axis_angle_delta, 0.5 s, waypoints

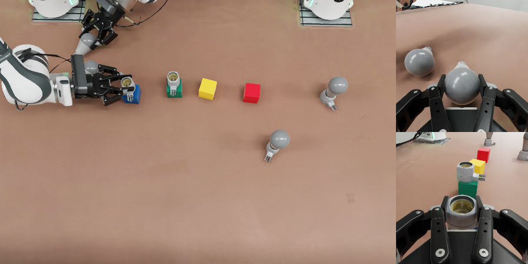R 378 -196 93, -23 93 -29, 97 24 0, 42. L 187 -372 37, 66 -66 -35, -70 -71 1, 59. Camera 859 22 1042, -31 0 -95, 0 100 1

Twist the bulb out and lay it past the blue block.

right position: 0.0 0.0 0.0; rotation: -0.89 -0.40 -0.20 0.1; gripper: 0.1
left position: -0.3 -0.8 0.6; rotation: -0.46 -0.82 -0.33 1.7; gripper: 1.9
